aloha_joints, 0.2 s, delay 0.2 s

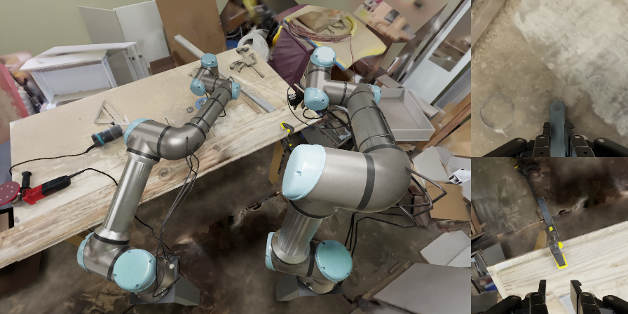R joints 76 -82 97 -120 -85 -21, 622 -303 244, 26 3 -97, -12 99 0, 32. L joints 67 -25 34 -105 -89 -96, 879 72 20, 9 -3 -100, -95 30 -10, 19. Camera -143 -10 1034, 55 -1 -84, -4 -100 -2
[1.162, -0.430, 0.597, -1.840, -1.558, -1.669, 0.21, 1.323, -1.423, 1.701, -2.098, -1.482, -0.360, 0.36]

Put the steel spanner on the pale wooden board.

[1.147, -0.581, 0.749, -1.843, -1.563, -1.578, 0.00, 1.323, -1.423, 1.701, -2.098, -1.482, -0.360, 0.37]
